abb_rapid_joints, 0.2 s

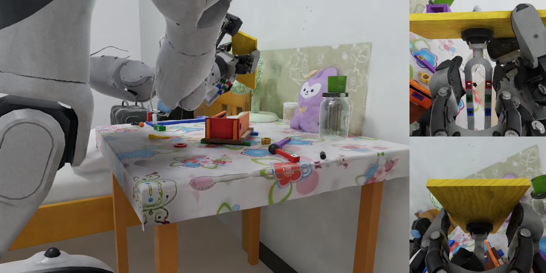R joints -39 -47 -10 -101 -5 20 -68, 434 -67 253, 87 37 34, 49 -77 -41, 81. L joints 86 -76 -41 -95 40 4 24, 399 -46 193, 87 -50 8, -41 -62 67, 39. Camera -22 -813 207, 41 89 -20, 91 -42 0
T_ROB_R: MoveAbsJ [-39.5,-47.4,-9.7,-100.7,-4.8,20.0,-68.2], vmax, fine, tool0;
T_ROB_R: g_MoveTo 80.7;
T_ROB_L: MoveAbsJ [85.5,-76.1,-41.1,-95.0,40.3,4.5,23.6], vmax, fine, tool0;
T_ROB_L: g_MoveTo 38.6;

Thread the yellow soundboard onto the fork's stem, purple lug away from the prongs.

T_ROB_R: MoveAbsJ [-39.8,-47.5,-9.8,-100.6,-5.0,19.8,-68.5], vmax, fine, tool0;
T_ROB_R: g_MoveTo 41.1;
T_ROB_L: g_MoveTo 27.6;
